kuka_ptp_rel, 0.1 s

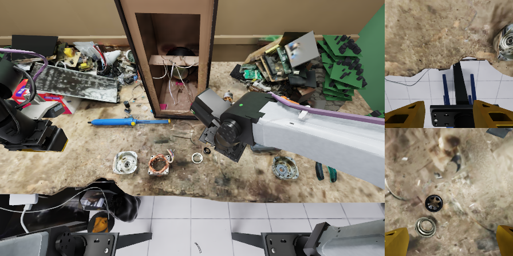R joints 44 98 72 -53 13 74, 274 -96 102, 29 -4 -96, -50 -86 -12, 71. L joints 11 83 76 -84 0 11, 228 356 181, -1 0 -100, 0 -100 0, 37. Camera 52 -8 556, 53 0 -85, 0 -100 0

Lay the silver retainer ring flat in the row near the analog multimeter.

R: PTP_REL {A1 0.52, A2 2.74, A3 3.27, A4 -1.19, A5 -1.43, A6 2.07}
R: GRIP(67.9)
